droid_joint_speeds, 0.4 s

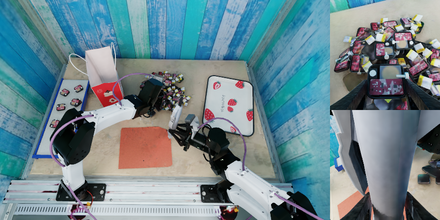R joints 29 57 13 35 -30 11, 229 -80 173, 50 86 -14, 81 -52 -27, 32. L joints -41 115 81 -6 -22 -14, 453 -1 115, 77 -18 -61, -26 -96 -4, 40. Camera -45 -38 839, 47 -1 -88, 1 -100 2

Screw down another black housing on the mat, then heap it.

[-0.04, -0.07, 0.00, -0.07, -0.06, 0.00, 1.00, 0.03, 0.26, 0.17, 0.16, -0.03, -0.02, 0.58]
